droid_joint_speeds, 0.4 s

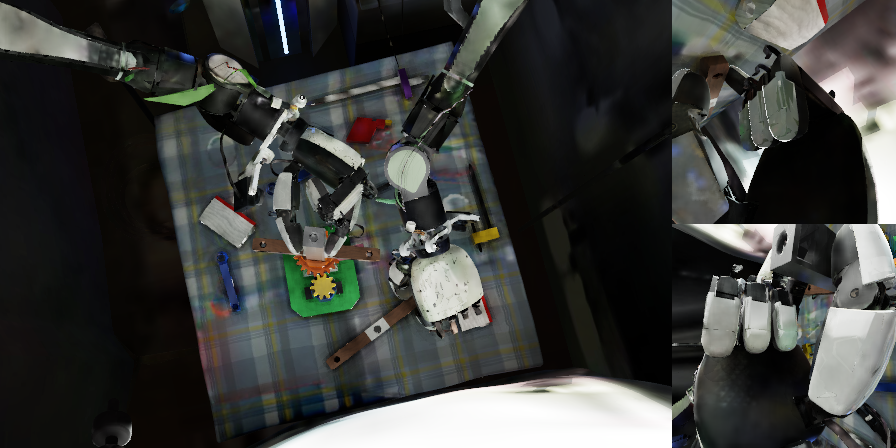R joints -26 -75 49 -133 -29 -21, 502 -42 157, 71 -23 -66, -32 -95 -2, 24, tips 39 99 71, 40 48 77, 22 77 8, 37 76 -6, 51 75 -20. L joints 25 -93 93 82 47 -52, 594 80 12, 30 -64 -71, 91 42 0, 16, tips 45 -89 66, 42 -45 68, 27 -70 9, 41 -69 -5, 55 -66 -17. Camera 666 -52 1104, -19 5 -98, 23 97 0

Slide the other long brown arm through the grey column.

[0.00, 0.00, 0.00, 0.00, 0.00, 0.00, 0.91, 0.000, 0.000, 0.000, 0.000, 0.000, 0.000, 0.000, 0.000, 0.000, 0.000, 0.000, 0.000, 0.000, 0.000, 0.000, -0.24, 0.16, -0.23, -0.22, 0.10, 0.30, 1.00, 0.000, 0.000, 0.000, 0.000, 0.000, 0.000, 0.000, 0.000, 0.000, 0.000, 0.000, 0.000, 0.000, 0.000, 0.000]
